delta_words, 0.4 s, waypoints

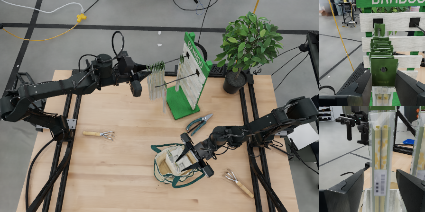R 84 842 135, -84 13 -53, -53 0 85, 35. L -44 717 484, 90 22 37, 38 0 -93, 23. Camera 1032, 0 91 42, 100 0 0

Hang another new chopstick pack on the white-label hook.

R down 1 tipnear 1 close 2 L away 1 tipaway 0 close 10
